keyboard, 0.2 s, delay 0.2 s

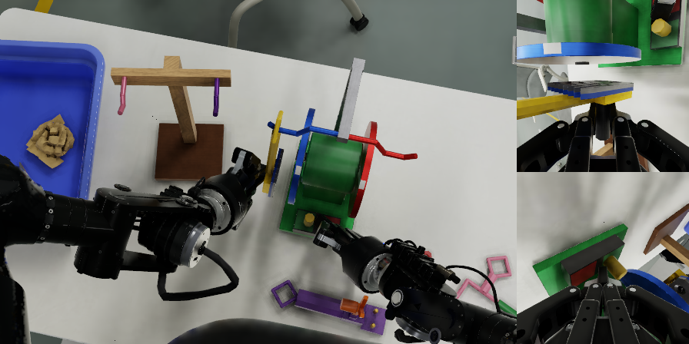R 107 987 286, -44 62 65, -79 -62 5, 0. L -1 910 345, 40 69 60, -19 70 -68, 17. Camera 1034, 0 93 36, 100 0 0

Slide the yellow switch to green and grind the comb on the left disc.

L> d5 f3 s2 x17
